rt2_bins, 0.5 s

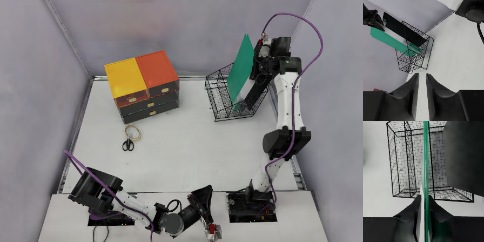R 470 -319 320, 71 11 -70, 6 -99 -9, 9. L 10 -101 208, 53 -85 2, -44 -30 -85, 10. Camera -162 9 970, 53 -1 -85, -2 -100 0

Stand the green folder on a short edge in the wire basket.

0 131 122 119 132 131 132 255 128 128 128 128 128 128 226
